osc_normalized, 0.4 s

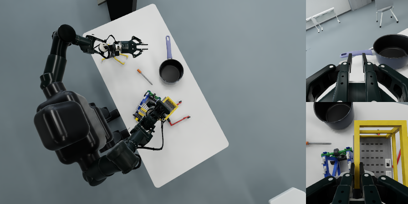R 425 -89 258, 38 24 -89, 31 -94 -12, 10. L 536 291 218, 90 -32 -28, -40 -87 -30, 24. Camera 320 -207 1512, 7 13 -99, 88 -47 0

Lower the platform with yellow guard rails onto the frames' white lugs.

[-0.093, 0.278, 0.053, -0.064, -0.009, 0.126, 1.00, 0.000, 0.000, 0.000, 0.000, 0.000, 0.000, 0.46]
